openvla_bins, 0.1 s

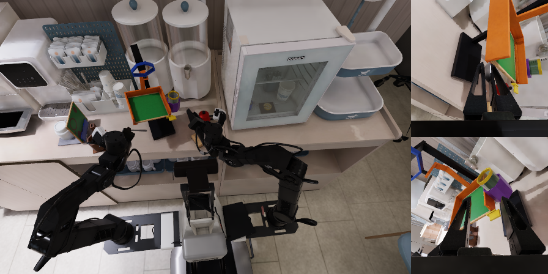R -50 -91 832, -47 -73 49, 54 21 82, 38. L -301 -28 842, -8 -60 79, 61 -66 -44, 5. Camera 917, -2 -52 -86

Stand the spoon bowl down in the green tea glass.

131 130 126 125 124 135 91 138 129 127 131 135 124 0
